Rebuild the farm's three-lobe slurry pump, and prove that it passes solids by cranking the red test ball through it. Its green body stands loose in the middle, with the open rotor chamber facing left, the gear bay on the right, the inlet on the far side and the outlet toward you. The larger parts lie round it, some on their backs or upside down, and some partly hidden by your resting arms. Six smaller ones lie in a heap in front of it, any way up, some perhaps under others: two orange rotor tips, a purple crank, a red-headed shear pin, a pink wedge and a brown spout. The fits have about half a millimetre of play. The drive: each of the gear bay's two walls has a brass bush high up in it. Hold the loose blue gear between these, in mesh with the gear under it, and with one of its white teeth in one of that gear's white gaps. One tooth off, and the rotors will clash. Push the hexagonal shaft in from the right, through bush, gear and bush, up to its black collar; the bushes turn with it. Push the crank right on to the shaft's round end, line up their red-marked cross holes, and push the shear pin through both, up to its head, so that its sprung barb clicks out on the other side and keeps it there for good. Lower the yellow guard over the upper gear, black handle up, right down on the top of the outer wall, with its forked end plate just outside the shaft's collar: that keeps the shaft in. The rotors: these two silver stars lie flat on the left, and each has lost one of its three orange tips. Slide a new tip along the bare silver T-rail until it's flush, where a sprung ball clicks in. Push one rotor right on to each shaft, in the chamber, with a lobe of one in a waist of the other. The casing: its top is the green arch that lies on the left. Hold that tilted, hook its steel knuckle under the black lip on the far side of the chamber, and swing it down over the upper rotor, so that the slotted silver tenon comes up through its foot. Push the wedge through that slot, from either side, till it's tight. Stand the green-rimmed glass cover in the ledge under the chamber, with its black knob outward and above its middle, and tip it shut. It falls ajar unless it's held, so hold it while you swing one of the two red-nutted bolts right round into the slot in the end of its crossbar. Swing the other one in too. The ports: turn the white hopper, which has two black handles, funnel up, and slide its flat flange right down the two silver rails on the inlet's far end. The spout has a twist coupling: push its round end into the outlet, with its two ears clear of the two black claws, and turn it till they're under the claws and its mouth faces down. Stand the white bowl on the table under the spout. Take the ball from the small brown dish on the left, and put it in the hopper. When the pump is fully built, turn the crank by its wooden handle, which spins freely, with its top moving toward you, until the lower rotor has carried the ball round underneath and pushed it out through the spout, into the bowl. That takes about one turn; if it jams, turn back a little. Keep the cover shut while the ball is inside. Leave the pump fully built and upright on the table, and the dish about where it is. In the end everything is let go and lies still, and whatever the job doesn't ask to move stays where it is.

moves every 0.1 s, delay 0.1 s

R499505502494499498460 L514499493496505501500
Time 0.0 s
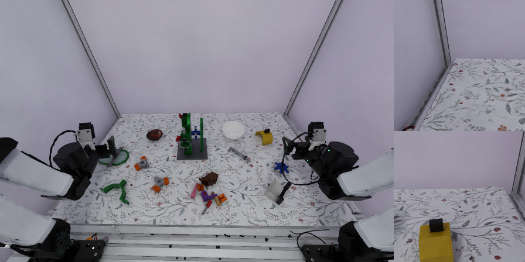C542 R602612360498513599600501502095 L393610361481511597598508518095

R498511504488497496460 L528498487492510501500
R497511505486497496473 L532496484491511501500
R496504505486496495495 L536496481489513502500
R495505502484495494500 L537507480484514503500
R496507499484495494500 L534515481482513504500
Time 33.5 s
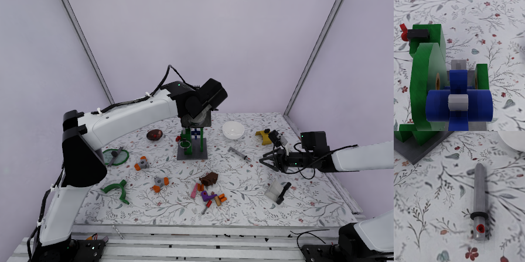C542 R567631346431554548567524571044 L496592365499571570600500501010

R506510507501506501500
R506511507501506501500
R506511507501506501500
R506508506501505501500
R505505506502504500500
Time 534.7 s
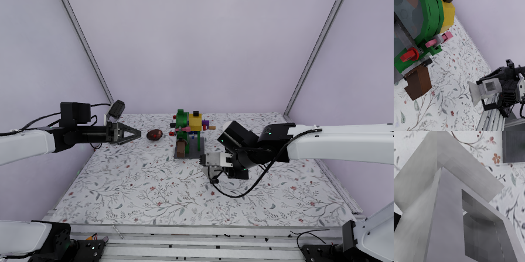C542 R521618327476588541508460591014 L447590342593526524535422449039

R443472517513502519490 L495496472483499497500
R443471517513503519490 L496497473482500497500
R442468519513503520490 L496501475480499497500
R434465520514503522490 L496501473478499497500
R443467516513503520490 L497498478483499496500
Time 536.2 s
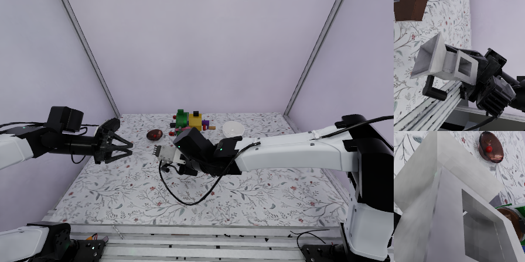C542 R480611335452563561524442578014 L445590326592534516535406497039

R475465507507502515490 L504497497480497498500
R478467505506502514490 L505499496475496499500
R479468504505501514490 L504503496472496500500
R480469504505501513490 L504504496470495501500
R480469503505501513490 L504504496469494501500
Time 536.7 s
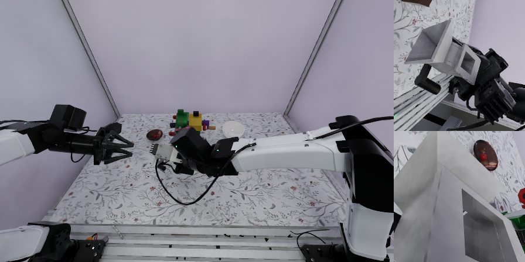C542 R477610336451560563526441577015 L446590325592537512534408519039

R481472503505501512490 L504505494469494502500
R486480502503501510490 L504505494469494502500
R492490502502501506490 L503504494469493503500
R497497503501501503490 L503504494469493503500
R500501502 L503504493469493503500
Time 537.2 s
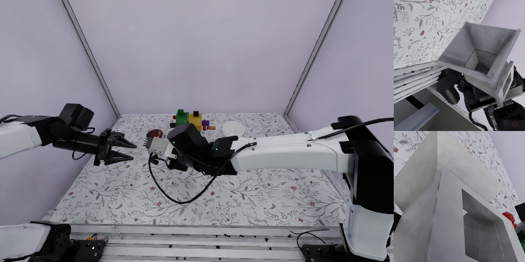C542 R472602337445551566534441574015 L447592323590543505534423554039

L503504493469493504500
L502503494476495503500
R502501500 L501501495484497502500
R502501500 L500499496490498501500
R502502500 L500498498494499500500
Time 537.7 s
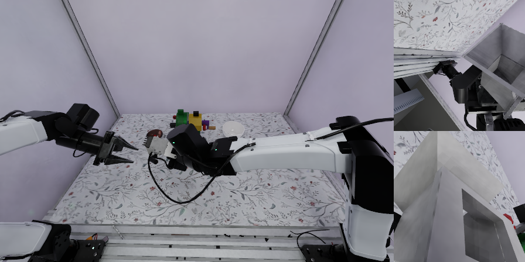C542 R472602337445550566534441573015 L448593322589546499533438571039

R502502500 L501498499496499500500
R502502500 L501497499497500500500
R502501500 L501498500
R502502500
R502501500
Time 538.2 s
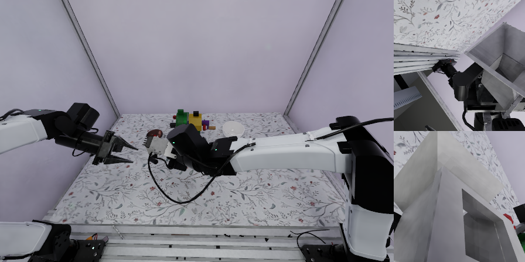C542 R472602337445550566534441573015 L448593321589547499532441574039

R502502500
R502502500
R502501500
R502501500
R502502500 L510505500
R502502500 L518510500
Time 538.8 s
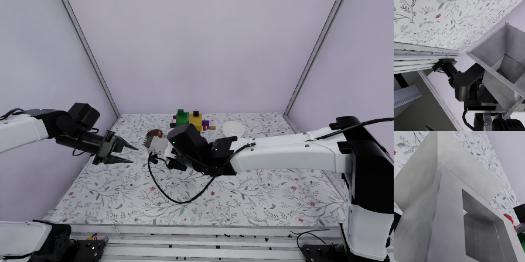C542 R472602337445551566534441573015 L448593321588547498533442574039

L520512501
L518513503501499499500
L514510507503498499500
L513509507503498499500
L511509506503498500500
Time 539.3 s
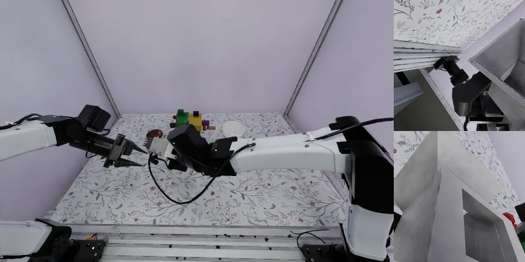C542 R472603337445551566534441573015 L456596320589546494534443574039

L507507505502498500500
L505507505502497500500
L505508504502497500500
L507510502
L508509502
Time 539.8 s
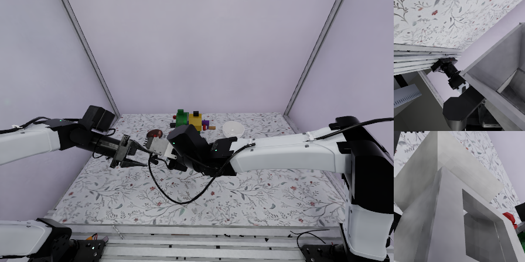C542 R472603337445551566534441574015 L459598321589545495534442574039

L506507503
L503505504503498500500
L501505504
L499505503
L499505502
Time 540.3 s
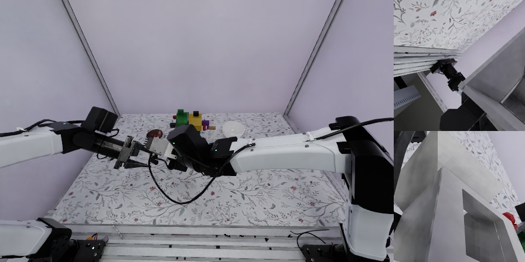C542 R472603337445551566534441574015 L461598321589545496533441574039

L499505501
L499506501
L499504501
hold
hold
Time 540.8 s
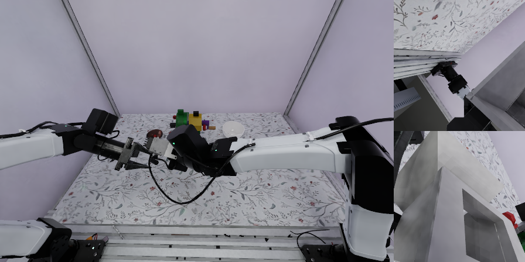C542 R472603337445551566534441574015 L461600321589546497533441574039

hold
hold
hold
hold
hold
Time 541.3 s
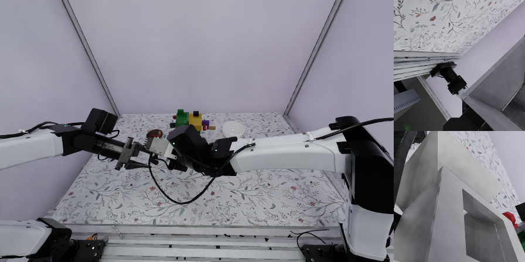C542 R472603337445551566534441574015 L461600321589546498533440573039

hold
hold
hold
L500500499499500500462
L500501499499500500462
L500501499499500500479
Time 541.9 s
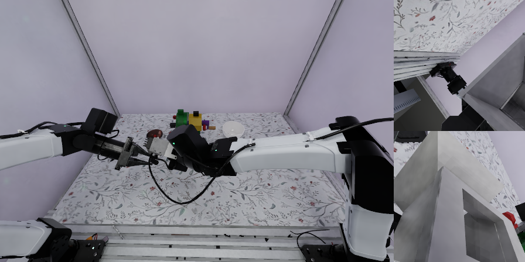C542 R473603337445551566534441573015 L461600321589546498533441573014

L500500500500501500487
L500500500500501500487
L500500500500501500487
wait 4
R499499499499499500524
R499499500499499500524
R499499500500500500522
L501497502
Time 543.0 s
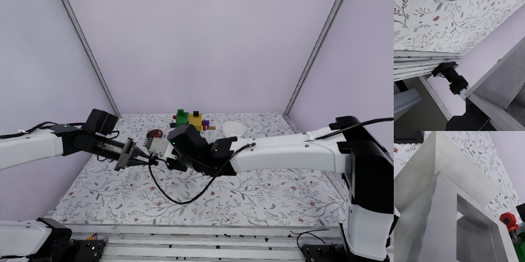C542 R472603337445551566533441574037 L461601321588547496534442574014

L502495502
R501499501 L502495503
R501498501 L502495503
R500498501 L501495503
R500498501 L501496502
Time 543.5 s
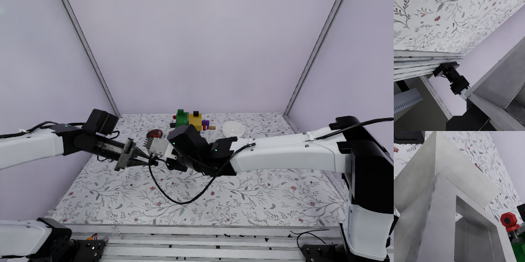C542 R472603337445552565533442574037 L461600321588547496534441574014

R508491493 L501497501
R515484484 L501498501
R527477480499502501500 L501498501
R535476478498502500500 L501498500
R527487482497502500500
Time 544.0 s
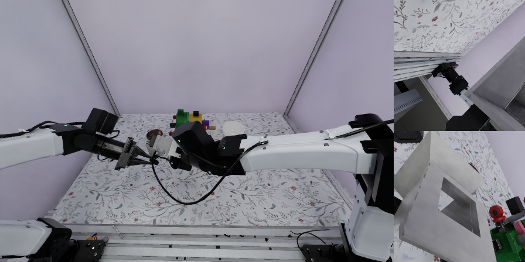C542 R479595333444550566534441573037 L461600321589546497534440573014

R531499494495505498500 L502493510503500500490
R534510503493506496500 L503488520508501501490
R541516510491507495500 L505485528511502501490
R545515517490509496500 L504488530513503503490
R545513522489510498500 L501492530513503504490
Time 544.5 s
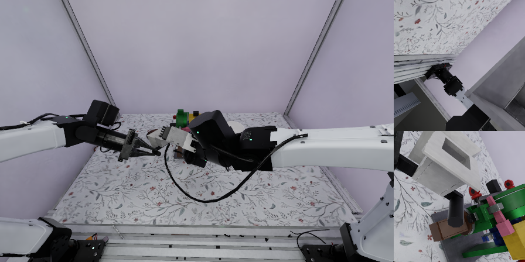C542 R489590333447552567538444573037 L463594328590545499533434568014

R541515520488509499500 L499495530513502505490
R536524520486509499500 L498495532514502506490
R533532521485509498500 L497496533514502507490
R530535523485509499500 L496497534515501508490
R527537524484510499500 L495499535515501508490
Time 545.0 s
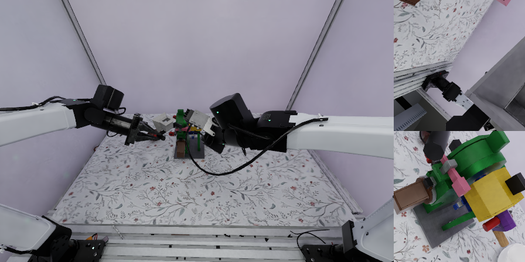C542 R507590346458559569550451572037 L466587341590544503537423552014

R524539525484510500500 L494501535515501509490
R521541526484510501500 L494501535515501509490
R519542529484510501500 L493503537516501509490
R518542530483511502500 L492504537517501510490
R517541530484511502500 L492505537517501510490
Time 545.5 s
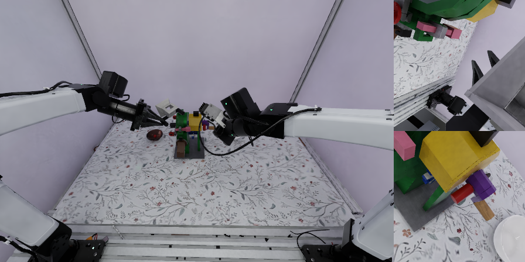C542 R517597357467567567560461569037 L467583352588546508541416537015

R517540529484511503500 L493506538517502510490
R518541529484512503500 L493507538518502510490
R518541528484512503500 L493508538517502510490
R519542529483512503500 L492511538518501511490
R520543528483513504500 L492511538518501511490
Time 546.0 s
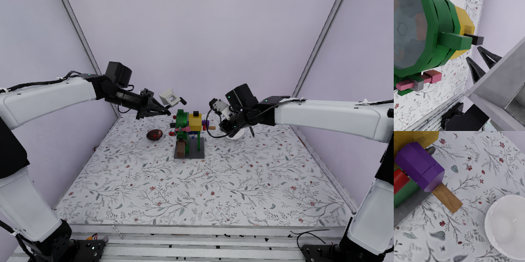C542 R527604370475574563572471563037 L468581366586548514546413517015

R519542526483512504500 L492512536518501511490
R520543526483513504500 L493513537519501511490
R520544526483513505500 L492515538519502511490
R519543524484513505500 L492515537519501511490
R512538513486509503500 L492516543521502512490
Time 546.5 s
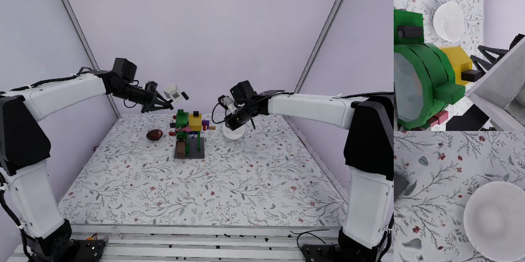C542 R537612385481580557584484551037 L469582379584551520552415495015

R504532502489505502500 L492517547524502513490
R497526495491501501500 L492517553527503513490
R494523494493500501500 L491519554528502514490
R495522495493500501500 L490520554529502515490
R495522496494500501500 L490519554530502516490
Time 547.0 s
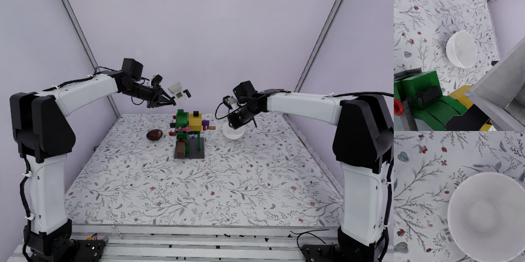C542 R540615387483583554587487547037 L470588395580552529559425471015

R495521496494499500500 L489518553530503516490
R496516497496499500500 L488518552530502516490
R498508498 L487519548530502517490
L487519544529501517490
R498497500 L488512533523500514490
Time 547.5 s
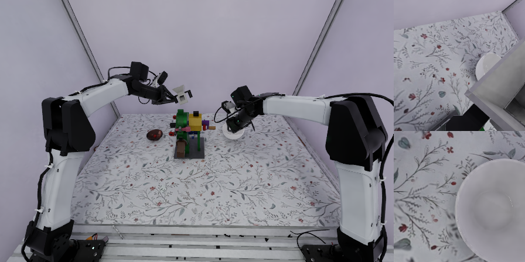C542 R539621386483586549587490548037 L470593409576552538565443449015

R499497501 L490509529523500514490
R499497501 L492507527524500515490
R499497501 L494506524527501517490
R499497501 L498509519528501518490
R499497501 L499513511528501519490
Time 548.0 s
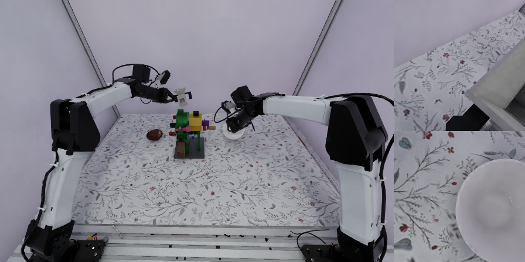C542 R539621386482586549587491548037 L469596417571551549568470433015

R499497501 L500513504526501519490
R499497501 L500496502523500515490
R499497501 L497473504521499510490
R500497501 L493473502515498507490
R500497501 L492480500510497505490
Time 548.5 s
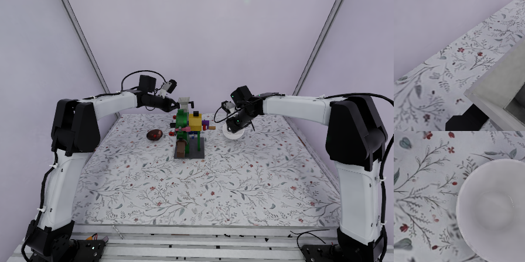C542 R539621386482586548587491549037 L471605416566553553567490427014

R500497501 L492486499507496504490
R500497501 L492485500507496504490
R500497501 L493482501507496503490
R500497501 L493482501507497503490
R500497501 L493482501507497503490
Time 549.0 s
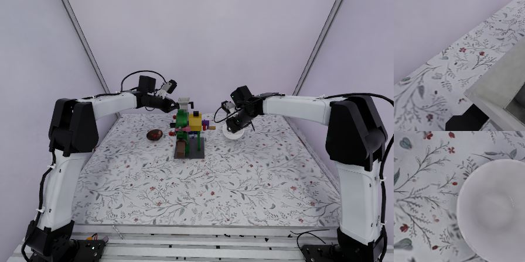C542 R539621386482586549587491548037 L471606416566553554567491427014

R500498501 L493482501507497503490
R500498500 L493482500506496503490
R500498500 L494482500506497503490
R501498500 L497485501505498501490
L499492502503499501490
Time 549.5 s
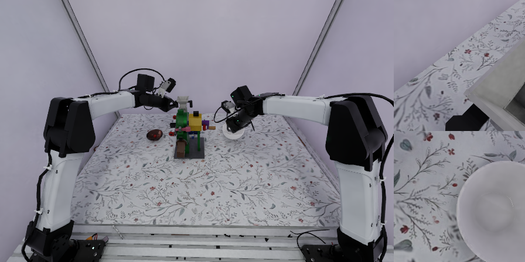C542 R539620386482585549587491548037 L469603415563552558569496428014

hold
L501507501
L501507500
L501507500
L501507500
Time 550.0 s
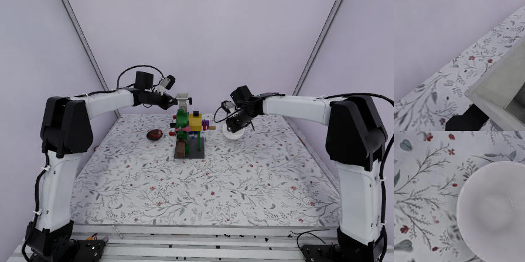C542 R539620386482585549587491548037 L469600416562550560570499428014

L500507500
L500507500
L500507500
L500507500
L501506500
L501506500
R501502499 L501505500
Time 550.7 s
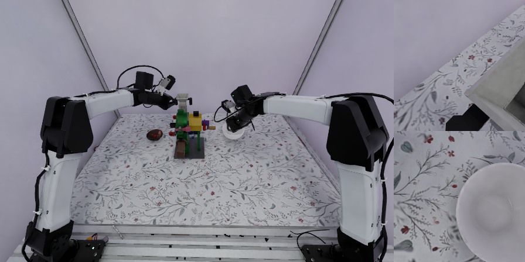C542 R539620386482585549587490548038 L469600416562551559570499428014

L501505501
L501504501
R500502499
hold
L500495500
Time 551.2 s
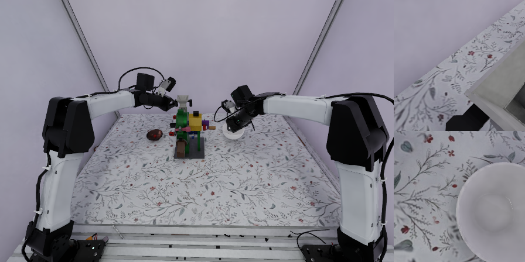C542 R539620386482585549587491548038 L469603416562552558570498428014

L501495500
L500496500
L500496500
L500496500
L500497500
L500497500
L500498499
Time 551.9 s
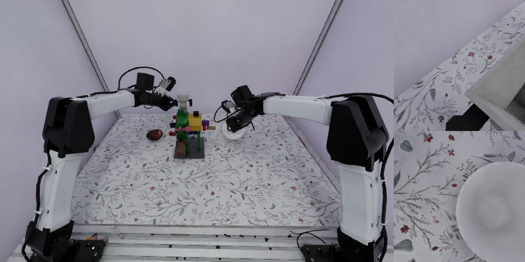C542 R539620386482585549587490548038 L469602416562552559570498428014

L500498500
R495496505500503506500 L500498499
R490491510501507513500 L501498499
R485485515502509519500 L501498499
R481481520502510525500
R479478522502510527500
R478476524502510529500
R477474526501510530500
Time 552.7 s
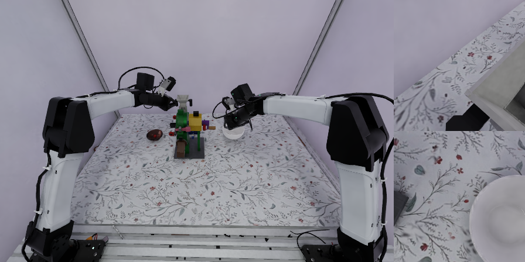C542 R533616389471580553592507539038 L469602416562552559570498428014

R477472528501510531500
R477472530500509531500
R475477529499508531500
R473482528498507530500
R471488528497506530500
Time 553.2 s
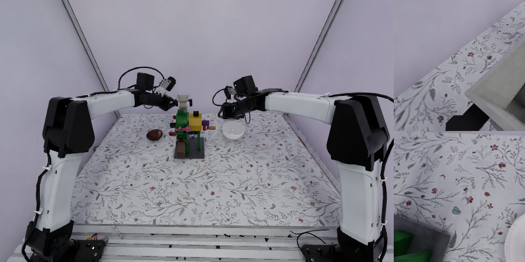C542 R525604395453566559588536530038 L469602416562552559570498428014

R470492528495505529500
R468491527494503529500
R476494522496502523500
R485498516497501516500
R493503511497500509500
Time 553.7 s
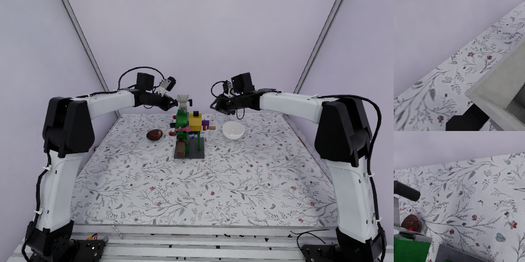C542 R517599401441554560578558524038 L469602416562552559570498428014

R496506510498499506500
R497508509498499504500
R498510509498499504500
R498510507498499503500
R500507506
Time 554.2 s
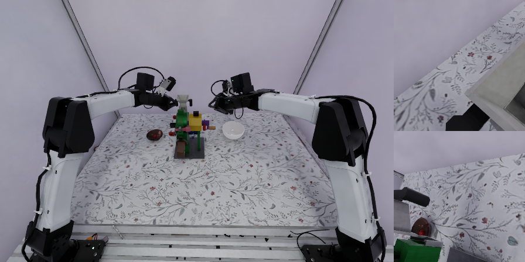C542 R515600402438552559575562523038 L469602416562552559570498428014

R502501504
R502495503
R500494501
R499496499
R500497499 L499498500
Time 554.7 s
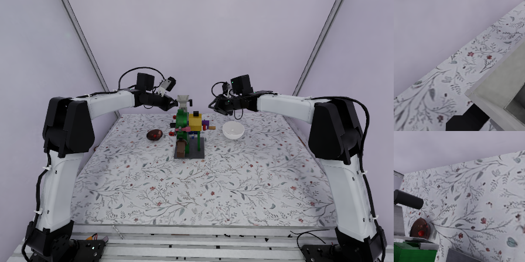C542 R515601404437552558574564523038 L469602416562552559569498428014

R500498499 L500498500
R500498499 L499498500
R500498499 L499498500
L499498500
L500498500
L500498501
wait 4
L500499498
L500499496501501501490
L500499495
L500500494502501501490
L501502494
L501504493
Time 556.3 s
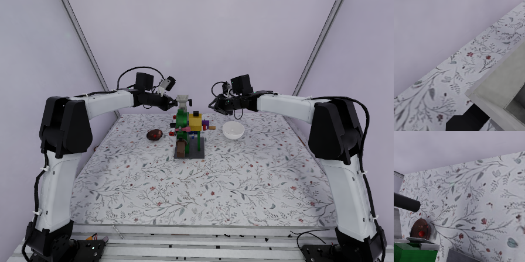C542 R515601404437551558574564523038 L469601414562551559569498428014

L501504495
L501504497
L501505499
L501506499
L501508499
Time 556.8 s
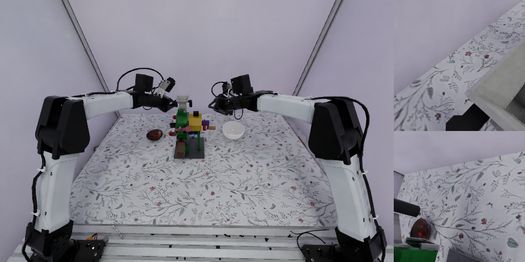C542 R515601404437551558574564523038 L469602413563551559569498428015

L501509499
L501510499
L501510499
L501511499
L501512499
